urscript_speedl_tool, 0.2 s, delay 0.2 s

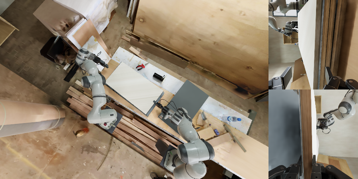R 219 1295 128, -78 12 62, -9 -99 7, 20. L -307 1305 539, 85 21 -49, -18 98 11, 68. Camera 1431, 0 98 20, 100 0 0

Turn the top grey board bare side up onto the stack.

speedl(in_tool([0.001, -0.001, 0.010, 0.26, 0.00, -0.03]), a=5) # right
rq_move(134) # right
speedl(in_tool([0.010, -0.090, -0.050, -0.23, 0.09, 0.00]), a=5) # left
rq_move(0) # left
